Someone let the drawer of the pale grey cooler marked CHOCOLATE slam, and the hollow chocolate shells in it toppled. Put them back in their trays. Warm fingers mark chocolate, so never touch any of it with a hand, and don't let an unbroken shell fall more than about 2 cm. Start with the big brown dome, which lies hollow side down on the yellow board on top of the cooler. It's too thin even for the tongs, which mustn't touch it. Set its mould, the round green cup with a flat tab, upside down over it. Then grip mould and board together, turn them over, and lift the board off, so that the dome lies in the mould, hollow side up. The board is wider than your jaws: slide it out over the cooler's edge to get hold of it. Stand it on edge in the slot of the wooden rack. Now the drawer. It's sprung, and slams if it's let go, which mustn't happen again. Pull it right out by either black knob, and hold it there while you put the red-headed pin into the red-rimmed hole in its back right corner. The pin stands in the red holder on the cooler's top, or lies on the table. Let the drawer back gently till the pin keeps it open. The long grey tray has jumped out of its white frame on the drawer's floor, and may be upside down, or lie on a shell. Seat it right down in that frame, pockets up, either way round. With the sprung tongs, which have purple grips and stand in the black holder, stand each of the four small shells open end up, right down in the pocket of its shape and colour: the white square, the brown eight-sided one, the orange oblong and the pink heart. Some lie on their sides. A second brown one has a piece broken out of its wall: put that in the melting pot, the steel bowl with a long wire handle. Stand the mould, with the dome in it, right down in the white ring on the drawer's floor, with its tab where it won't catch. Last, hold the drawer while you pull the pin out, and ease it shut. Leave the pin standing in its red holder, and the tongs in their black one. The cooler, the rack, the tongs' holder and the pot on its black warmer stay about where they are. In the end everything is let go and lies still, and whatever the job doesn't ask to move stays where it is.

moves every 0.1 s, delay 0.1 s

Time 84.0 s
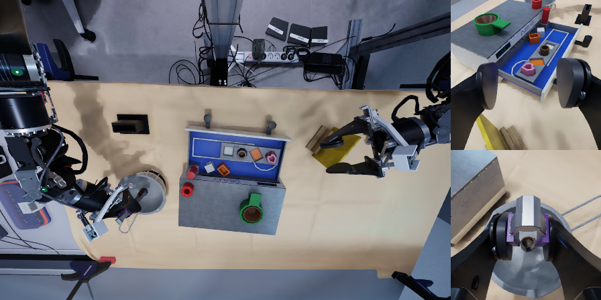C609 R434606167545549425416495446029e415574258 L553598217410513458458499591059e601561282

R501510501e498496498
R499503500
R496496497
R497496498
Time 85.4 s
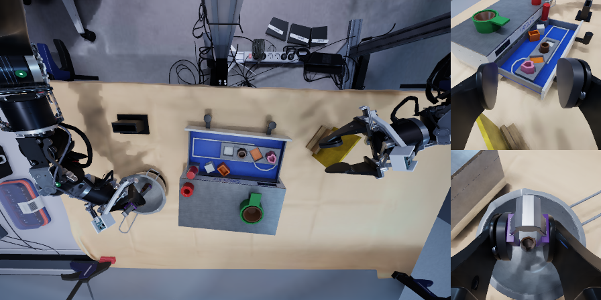C609 R434611167545550426416497446029e416574257 L553599217410517459459500591059e601561281

R502506498 L485507494502507481500
R504506500e499495496 L481507492502510477500e501492478
R503506500e497494496 L479508490503511474500e498494472
R500506500 L478505487501511474500
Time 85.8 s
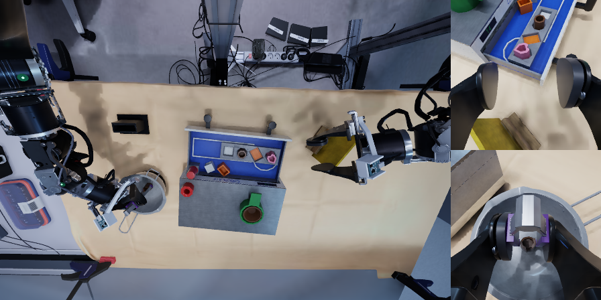C609 R434613166547549426416498445029e416573255 L549605216417547471469503595059e600559275

R497505500 L475503486500511475500
R500504500501500500514 L472505488502512475500
R501503500 L471505488502512475500
R501493500500499500496 L470505486502512475500e475497447
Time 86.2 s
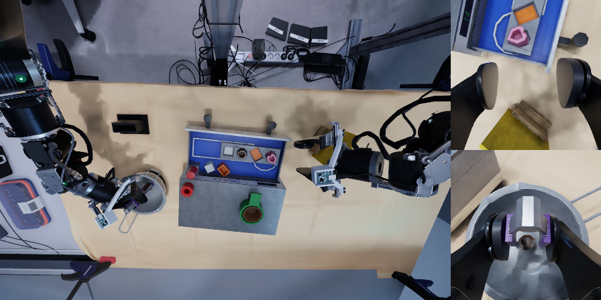C609 R433614166546550426416498446038e415572255 L544608212439578485484506599059e596560262

R502485501500499500491 L469506488502513475500e468496445
R502468500500499500495e484484504 L471505488502513476500
R499454500e480478505 L472505488502512478500
R506452509 L476505490502510482500
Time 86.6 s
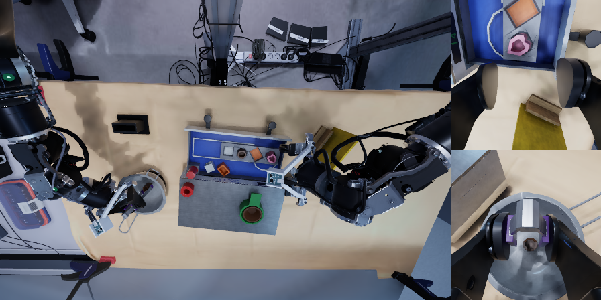C609 R434607167547550427416500446033e412569256 L537611208470595497500504600059e585560244

R515456518498498502500 L478504493502508485500e464504472
R531476535499495501500 L485503495501505489500e473504482
R538494546500494501500 L486503498501504494500
R544504553502493501500 L492502499501503497500
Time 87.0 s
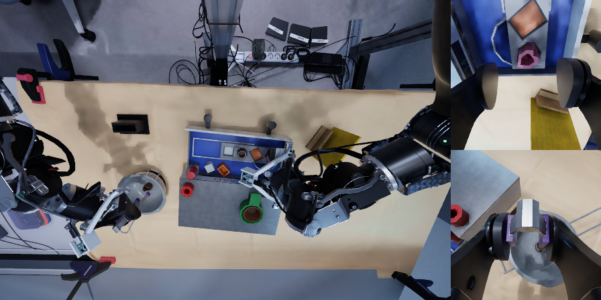C609 R442591174548548427417497444033e405564262 L531612206489599501509500600059e574560234

R544504554502493500500 L496500500
R542502550501494500500 L498499500
R539503547501495501500
R533503540501495501500
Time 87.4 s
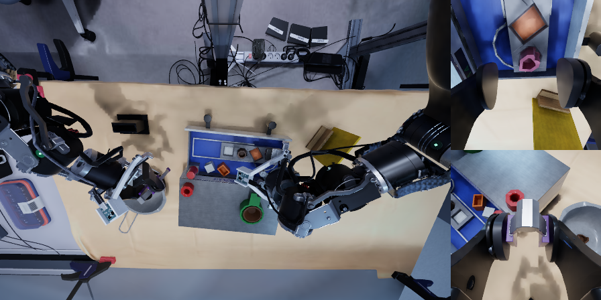C609 R458591192552549430421497439033e403564271 L530613205491600501511500599059e572560233

R529503534501495500500
R519502523501497500500
R515501517
R508501509
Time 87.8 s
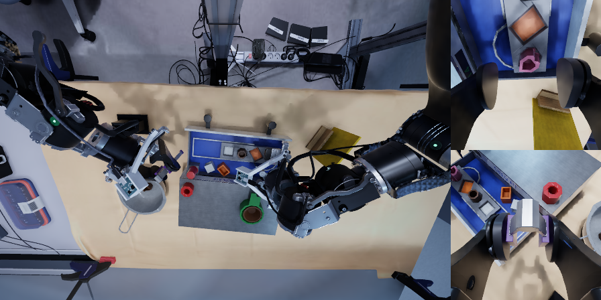C609 R467592203555550433424497435033e402565274 L530612205491600502511499599059e572560233

R506501505
R503501502
R503501502
R502501502
R502501502
R502501502
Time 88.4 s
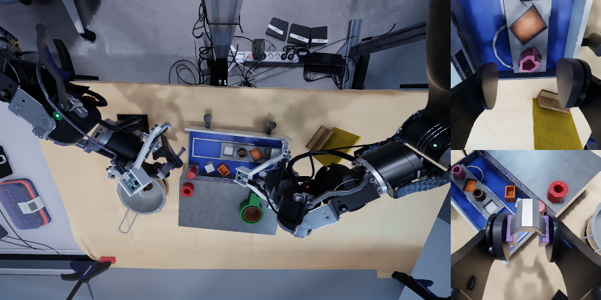C609 R468592205555550433424497435033e403566274 L530612205491600502511499599059e572560232

hold
hold
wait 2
L498509502
L496517504500500501500
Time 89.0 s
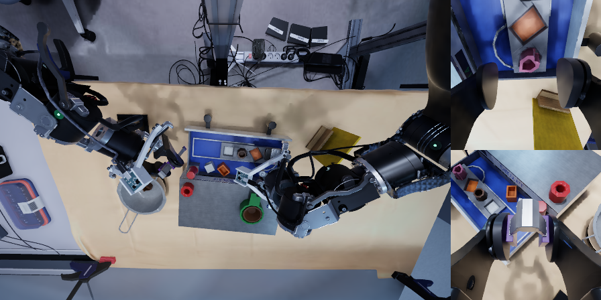C609 R469592205556550433424497435033e403566274 L530612205492600501511500599059e572561233

L496524504
L498528505
L499524504
L499520503
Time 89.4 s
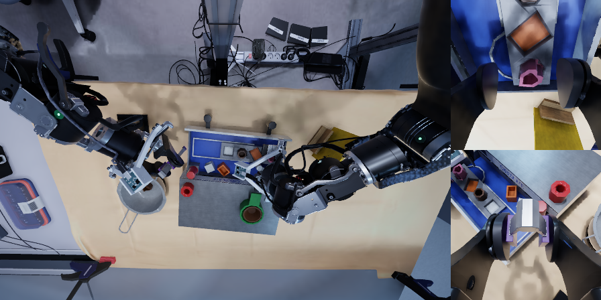C609 R469592205556550433424497435033e403566274 L529620205491600500511501599059e571564234

L498511502
L499505502e498508504
L498501501e499506503
hold
